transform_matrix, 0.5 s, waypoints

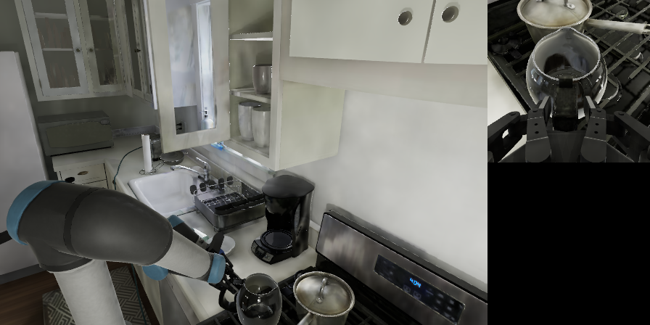R 200 -289 163, -45 -54 -71, -77 64 0, 42. Camera -487 102 882, 79 -49 -35, -53 -85 0
matrix: -0.451 -0.768 -0.455 0.200 -0.544 0.640 -0.543 -0.289 0.708 0.002 -0.706 0.163; gripper: 0.042

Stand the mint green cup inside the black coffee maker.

matrix: -0.449 -0.766 -0.460 0.253 -0.543 0.642 -0.541 -0.226 0.710 0.007 -0.705 0.238; gripper: 0.085
